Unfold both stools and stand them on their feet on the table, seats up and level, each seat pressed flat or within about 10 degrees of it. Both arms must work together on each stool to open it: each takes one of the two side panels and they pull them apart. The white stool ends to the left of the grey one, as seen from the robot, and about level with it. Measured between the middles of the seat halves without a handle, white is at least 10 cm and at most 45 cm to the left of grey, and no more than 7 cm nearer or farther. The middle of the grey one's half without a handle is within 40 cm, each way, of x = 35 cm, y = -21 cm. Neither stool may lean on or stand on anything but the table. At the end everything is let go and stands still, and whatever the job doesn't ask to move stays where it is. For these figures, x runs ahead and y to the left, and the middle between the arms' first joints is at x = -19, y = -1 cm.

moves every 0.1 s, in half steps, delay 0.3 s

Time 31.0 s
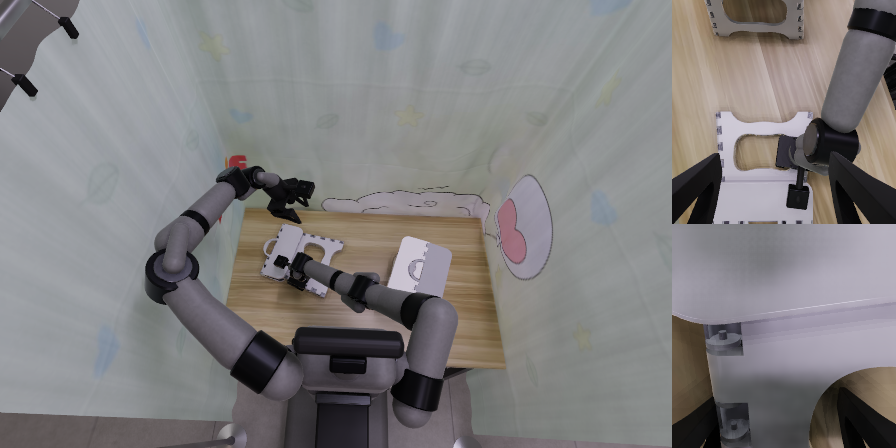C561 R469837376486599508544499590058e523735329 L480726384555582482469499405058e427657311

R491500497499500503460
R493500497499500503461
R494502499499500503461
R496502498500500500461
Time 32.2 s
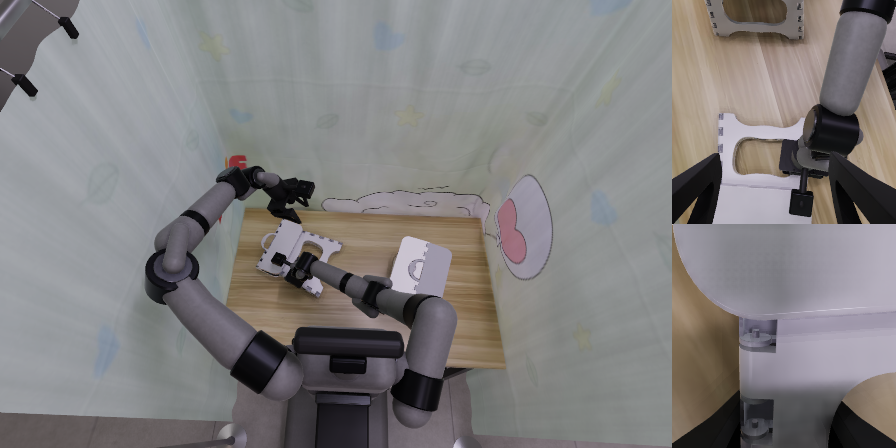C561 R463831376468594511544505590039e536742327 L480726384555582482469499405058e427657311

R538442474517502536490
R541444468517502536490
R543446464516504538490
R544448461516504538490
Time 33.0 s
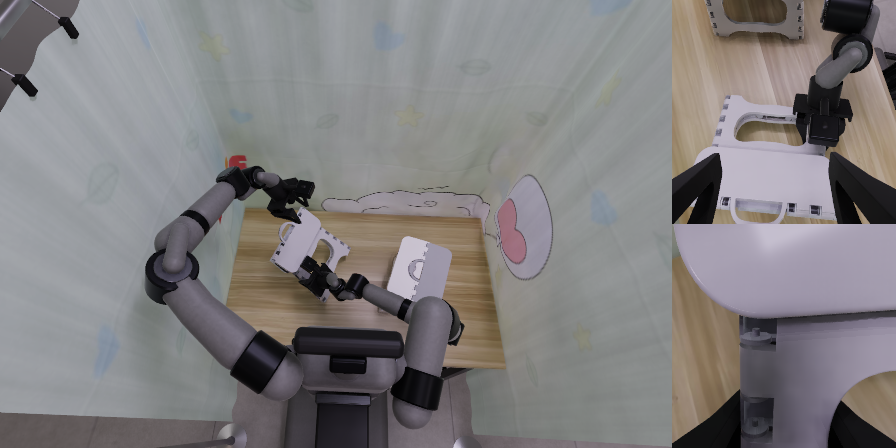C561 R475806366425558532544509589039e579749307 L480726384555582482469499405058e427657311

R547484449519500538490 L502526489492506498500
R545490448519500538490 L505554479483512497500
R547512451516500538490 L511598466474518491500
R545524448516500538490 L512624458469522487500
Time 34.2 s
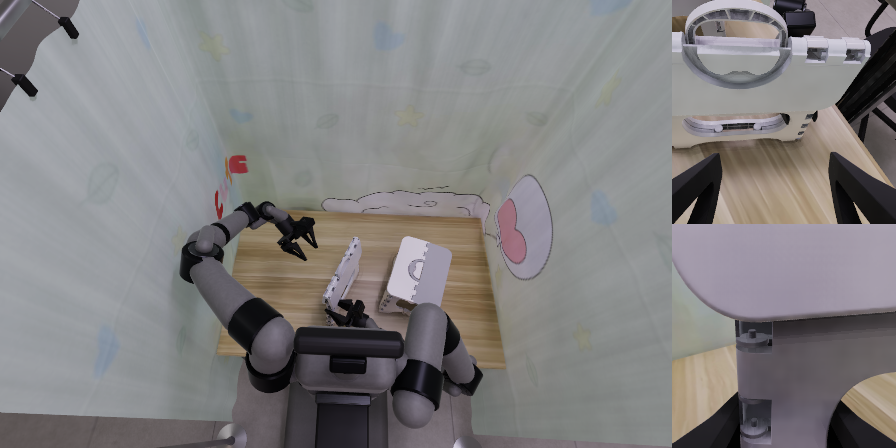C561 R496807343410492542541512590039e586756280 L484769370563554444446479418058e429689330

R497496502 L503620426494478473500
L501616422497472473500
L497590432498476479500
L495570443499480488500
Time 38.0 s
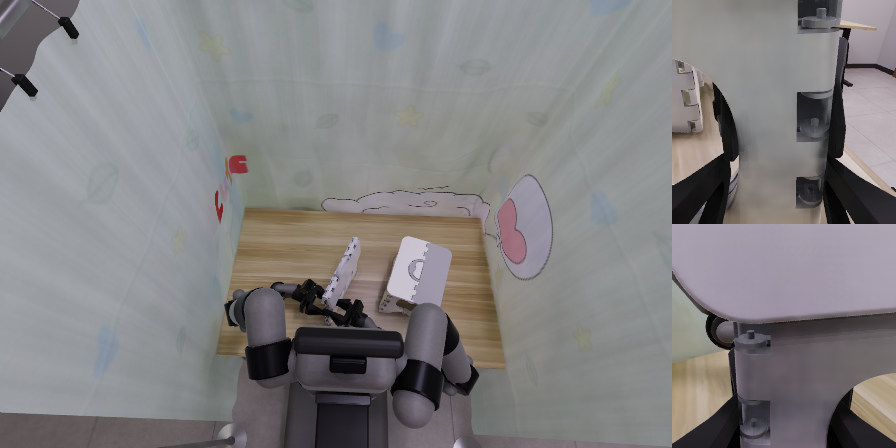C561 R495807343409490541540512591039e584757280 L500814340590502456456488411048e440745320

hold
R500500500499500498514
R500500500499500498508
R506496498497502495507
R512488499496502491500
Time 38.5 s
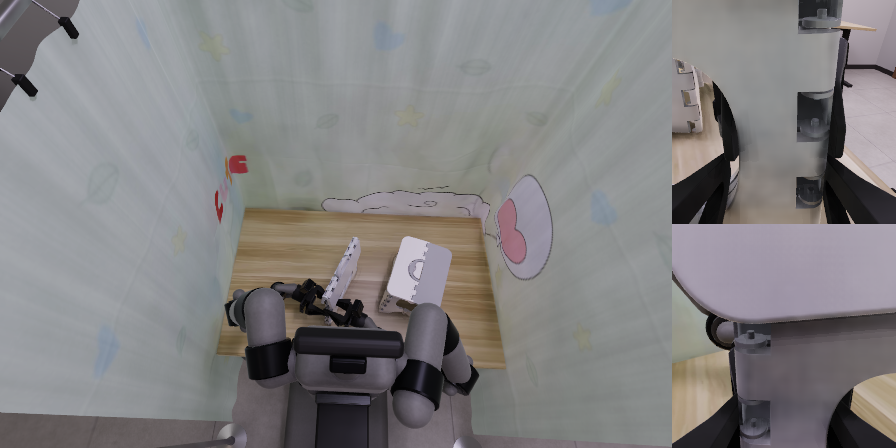C561 R495807343409490541540512591039e584757280 L500814340590501456456488411048e440745320

R519488497492502484500
R521484495491502480500
R513480501498502489500
R507482503
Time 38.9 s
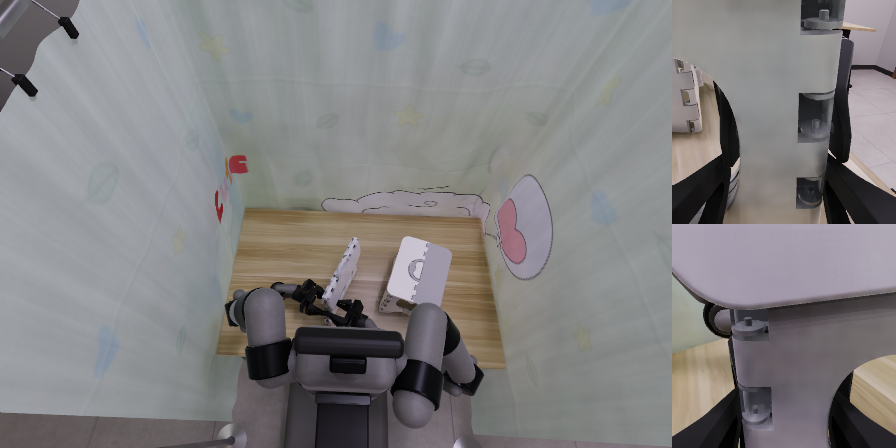C561 R496809342410499543542515589045e587755280 L500814340590501456456488411048e440745319

R501484504
R499484506
R499484506
R499484506
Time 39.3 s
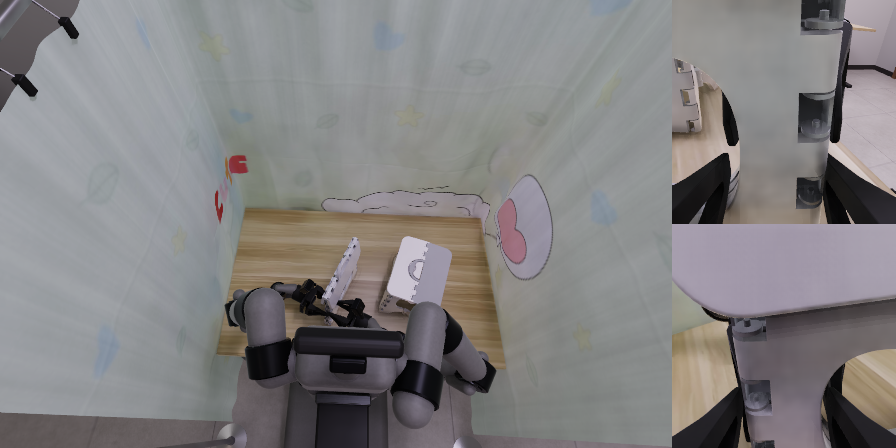C561 R498809341410508543544516588045e593750281 L500814340590501456456488411048e440745319

R498486504
R498492501
R498494501
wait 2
R496496501
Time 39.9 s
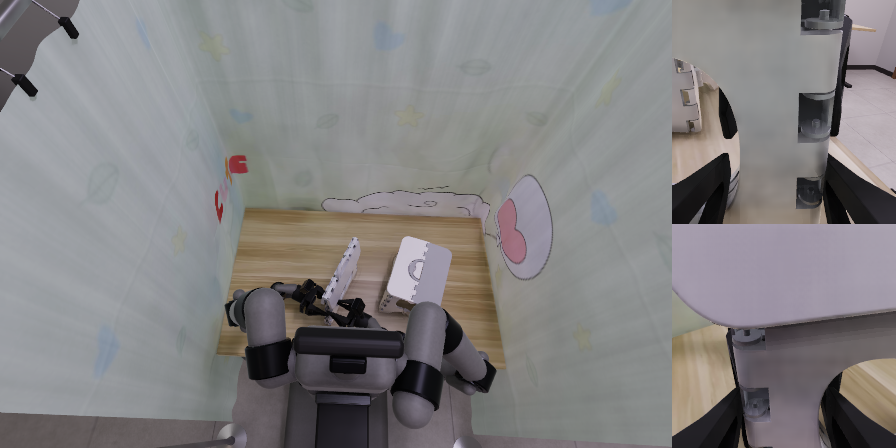C561 R498808342410507544544515589045e593750281 L500814340590501456456488411048e440745319

R494496502
R494498502500500500460
R497500502500500500460
R498500501500500500462
R498500501500500500462
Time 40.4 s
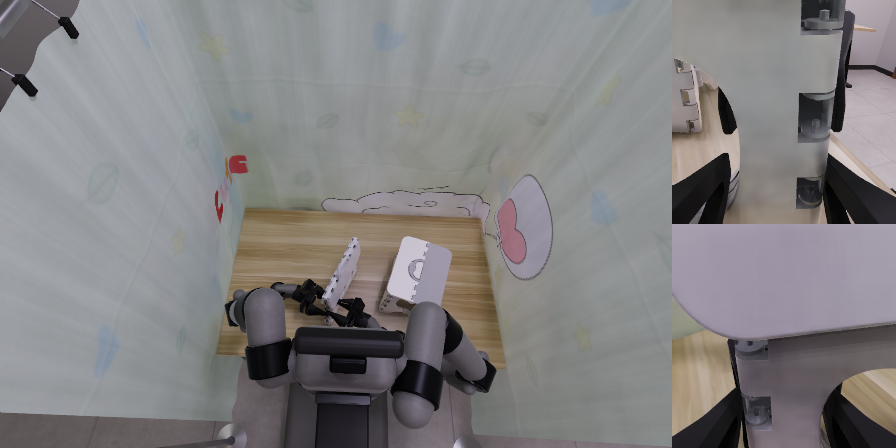C561 R498807342410506544544515589042e593750281 L500814340590501456456488411048e440745319

R498500501500500500462
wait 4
R503500498500500500505 L496498501501500502505
R508498497 L492496503
R513494494499500498500 L485494506502500503500
R520494491 L477492513503500505500
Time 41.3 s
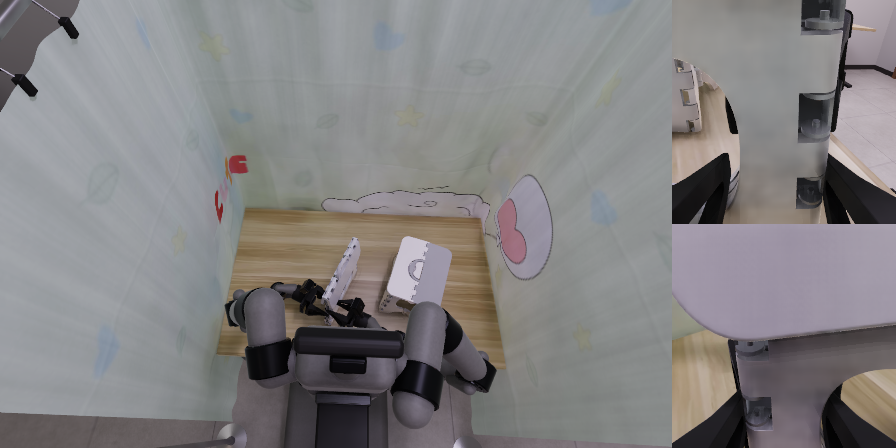C561 R498807342410506543544514589040e593749281 L500815340590501456456487411048e440745319

R535494488 L466494521504498509500
R543494488500498500500 L457494529507494510500
R549496491499498498500 L454494536507492510500
R553496493 L454496539507490510500
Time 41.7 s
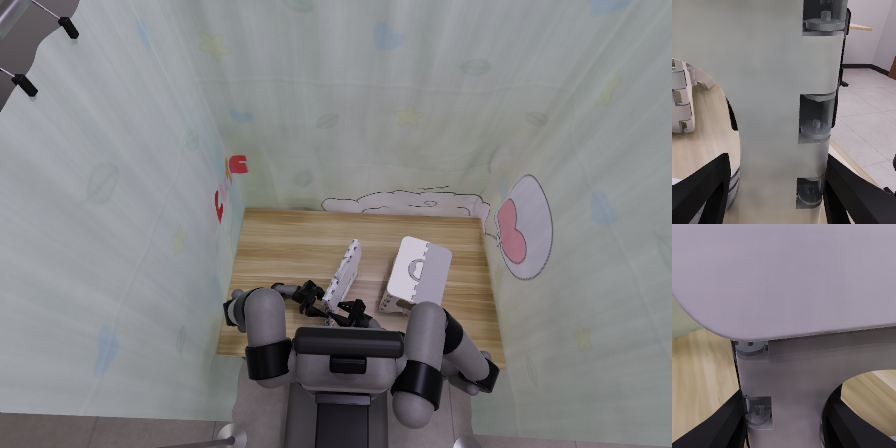C561 R499806339410508542543515589040e595748280 L500814339589503454455486412048e438744320

R554494495502502499500 L452496540508490512505
R553494496502502499505 L452496540508488512500
R546494500 L454498536508488512500
R542494501502502499500 L456498532507492510500
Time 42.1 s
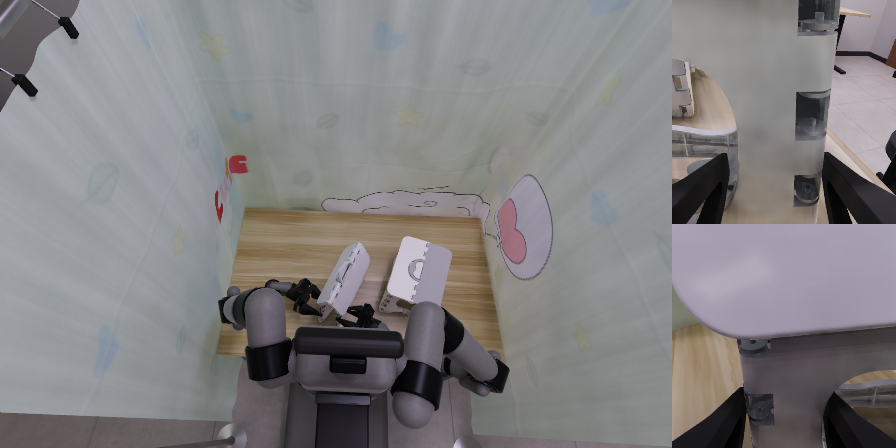C561 R507806335409509539541516590041e599743280 L495814340588508454455486412050e436741320

R534494504 L461498529507492507500
R532496505 L461498529507492507500e482492495
R524496508 L464500525504494507500
R523496509 L471498522503494505500
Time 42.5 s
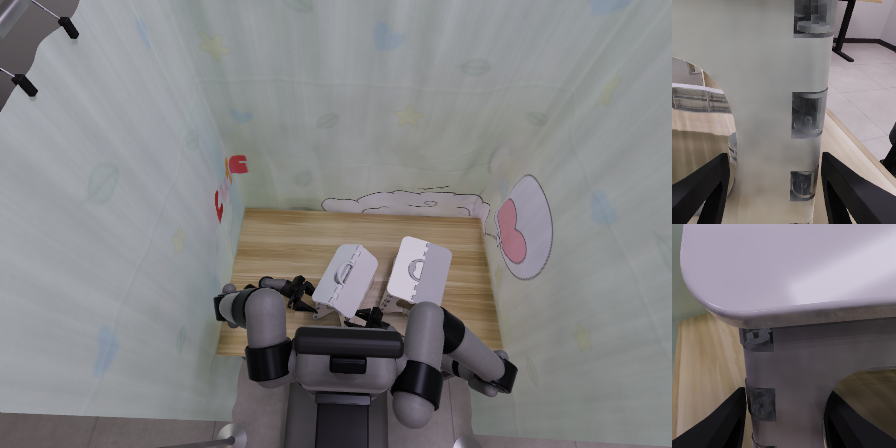C561 R513806332408510539540515591042e602739279 L490814343589514456458486410049e433738321

R518498509 L484498516502494503500
R514498510 L484498516501494502505
R512498511 L484498516
R512498511 L486498515
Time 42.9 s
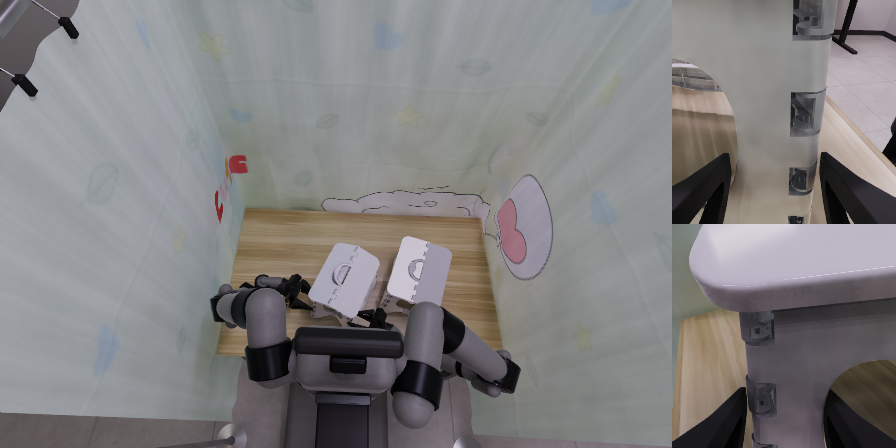C561 R515806331408510539540515591041e603738279 L486814345589517457459487410048e432737321

R512498511 L486498515
R512498511 L486498515
R511500512 L485498513
R508502509 L485498513
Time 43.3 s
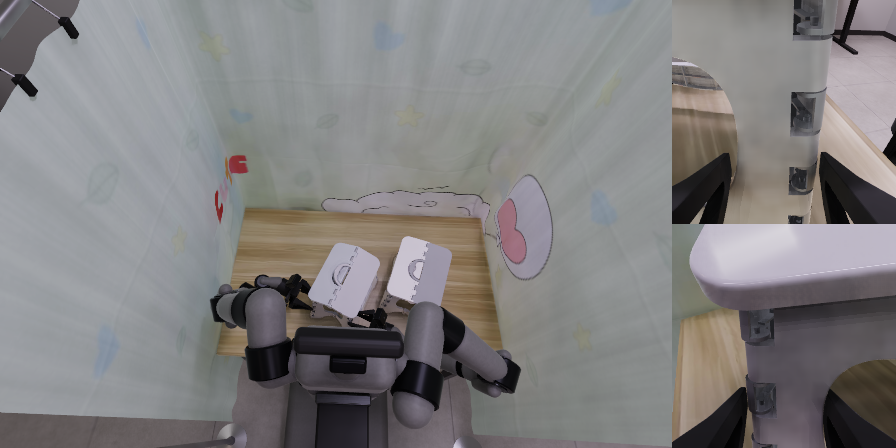C561 R516806331408510539540515591041e603738279 L486814345589517457459486410047e432737321

R507502507 L487500509
R505502504 L489500505
R504502502 L489500505
R503502501 L491500504
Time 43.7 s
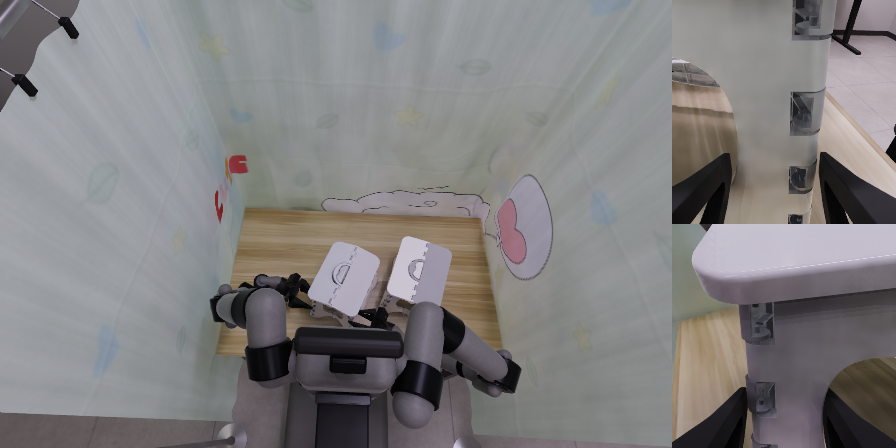C561 R516805332409509539540515590040e603738279 L486814346589517459461487409047e432737321

L491500504
L491498504
L491498504
L492498506
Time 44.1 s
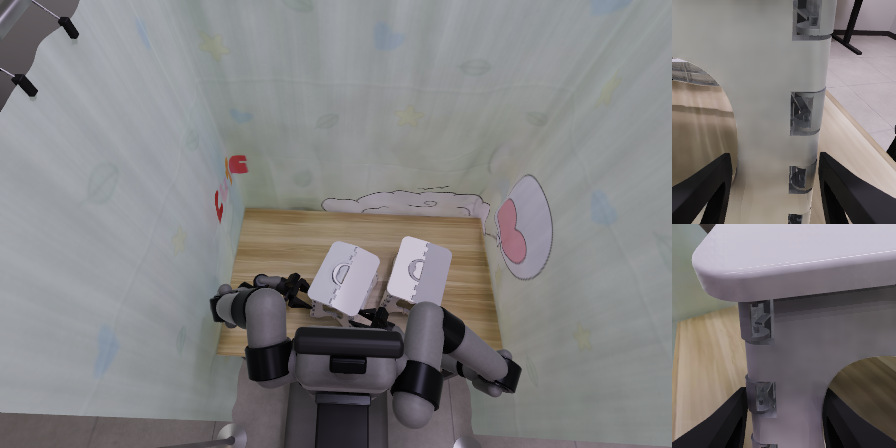C561 R517805332409509540541514590040e603738279 L486814346590517459461487409047e432737321

L495498503
L497500502
L497498502503500501505
L497500502
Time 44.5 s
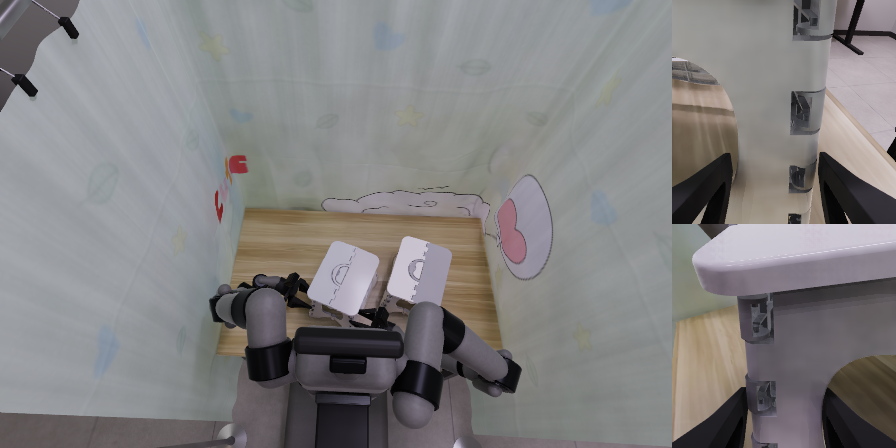C561 R517805333409509540541514590040e603738279 L485814347590517460462486409046e431737320

L497498502
L496498501
L497498502
L497498502
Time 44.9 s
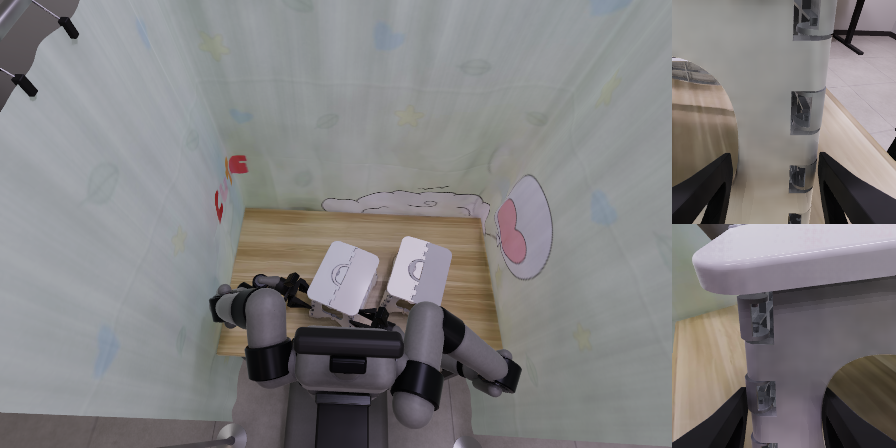C561 R517805333409509540541514590040e603737279 L485814347590517460462486409046e431737320

L497498502
L497498502
L497498502
R500502500499498498519 L497498502503502501514
R500502500499498498519 L497498502503502501513
R495498496500496500512 L504496502502502499508
R488496489 L521490503504502495500
R488496489 L519492504504502495500
R490498492 L511494505
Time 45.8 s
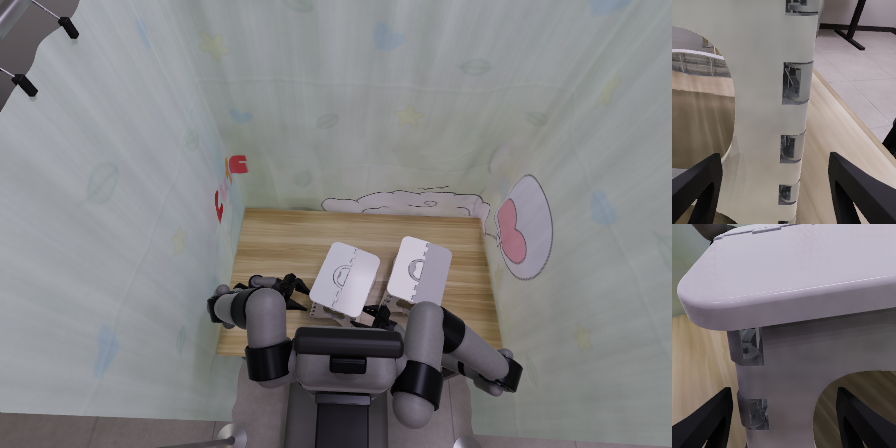C561 R519806334409511541542513590057e603737280 L481816346590520461463485408057e430737320

R492500491 L506496501
R505496487 L492494506
R520494484 L481492511
R533486478 L473482518
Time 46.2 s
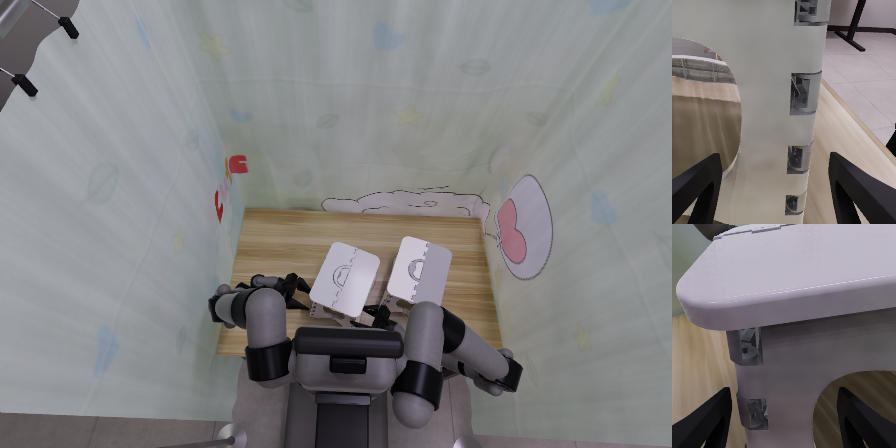C561 R519806334409511541542514590058e604737280 L483815347590519460463486408058e431737320

R540478473 L470472523
R531474474 L472472519
R522474483 L485472517
R513484494 L494484509
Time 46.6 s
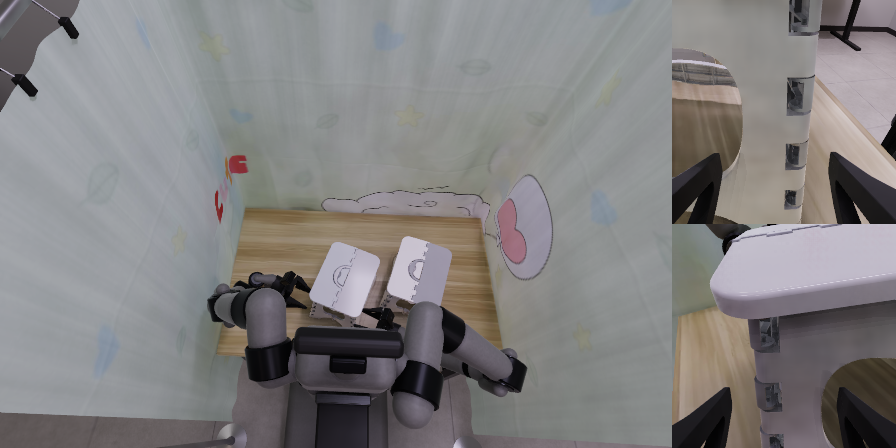C561 R522804330409510539541514590058e605734279 L480813348589519459461487409058e430736321

R508494502 L498496501
R504498507
R504498507
R504498507
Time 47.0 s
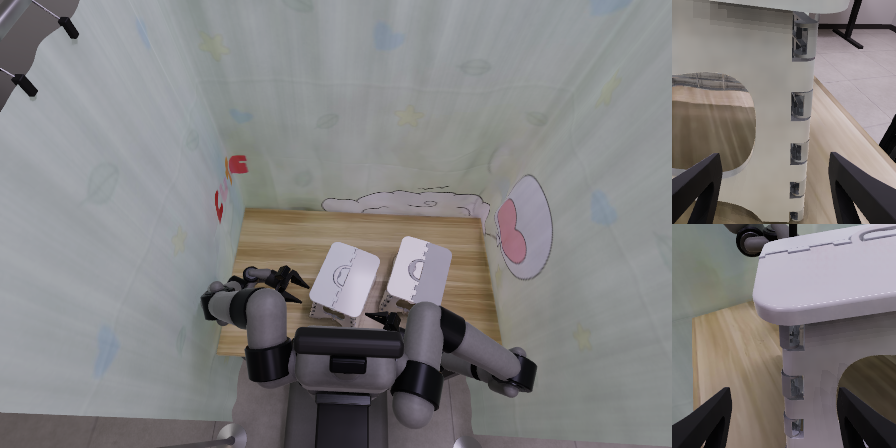C561 R525800326408511539540515590058e608729279 L477808351589520459461488409058e427732321

R504498507
R505498504
hold
hold
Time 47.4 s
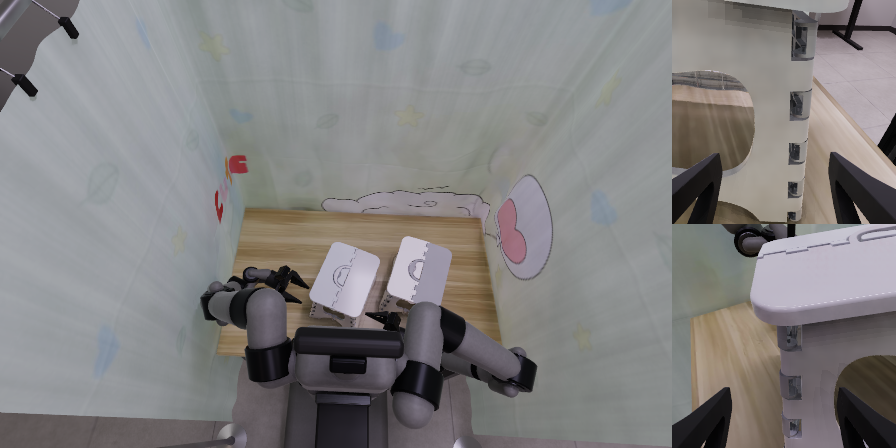C561 R525800327409511539540515590058e608728279 L477808351589519459461487409058e427732321

hold
hold
hold
hold
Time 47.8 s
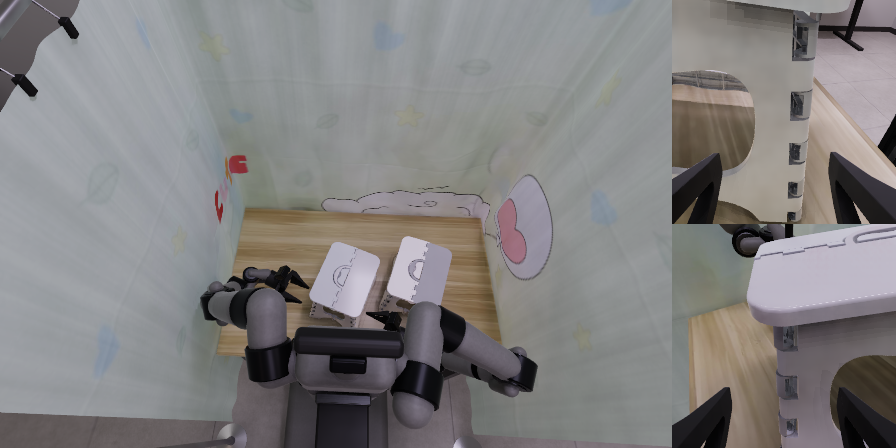C561 R526800327409511540541514590058e608728279 L477808351589519460462487409058e427732321

hold
hold
hold
hold
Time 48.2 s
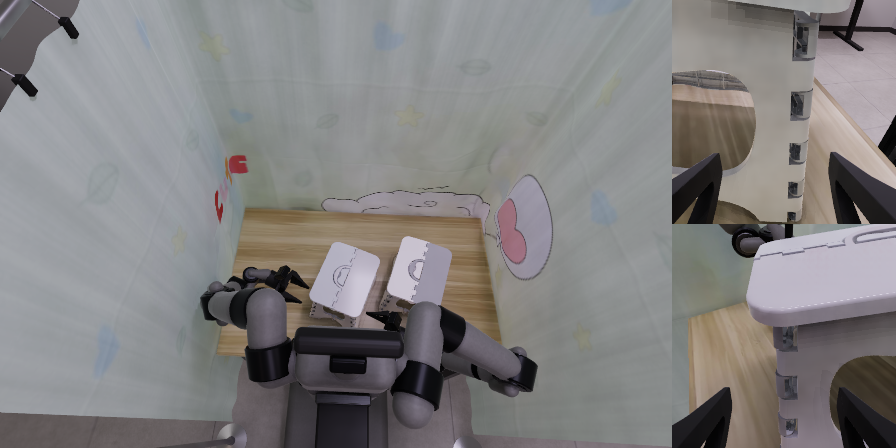C561 R526800327409511540541514590058e608728279 L477808351590519460462487409058e427732321

hold
hold
hold
hold
